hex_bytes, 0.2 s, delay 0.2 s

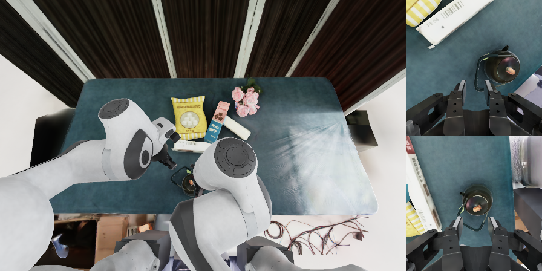R -23 586 101, -21 98 6, -23 1 -97, 39. L -138 632 166, 18 98 -12, 72 -21 -66, 28. Camera 775, -2 92 40, 100 2 0

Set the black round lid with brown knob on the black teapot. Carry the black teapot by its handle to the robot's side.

8058058017FF7F780A8BC7FD805804800800800AC0
